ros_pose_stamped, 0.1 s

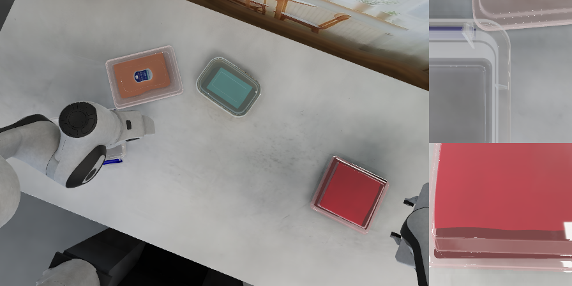R 519 -484 116, 1 25 -97, 100 -1 0, 77. L 431 262 71, 1 1 -100, 54 -84 0, 7. Camera 438 -14 973, 8 4 -100, 40 -92 0
right_pose: {position: {x: 0.5187, y: -0.4842, z: 0.1155}, orientation: {x: -0.706, y: -0.697, z: -0.090, w: 0.085}}
right_gripper: {position: 0.0766}
left_pose: {position: {x: 0.4310, y: 0.2621, z: 0.0708}, orientation: {x: -0.960, y: -0.279, z: -0.006, w: 0.002}}
left_gripper: {position: 0.0068}

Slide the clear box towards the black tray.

right_pose: {position: {x: 0.5187, y: -0.4842, z: 0.1157}, orientation: {x: -0.706, y: -0.697, z: -0.090, w: 0.085}}
right_gripper: {position: 0.0780}
left_pose: {position: {x: 0.4382, y: 0.2563, z: 0.0768}, orientation: {x: -0.958, y: -0.287, z: -0.002, w: -0.002}}
left_gripper: {position: 0.0013}
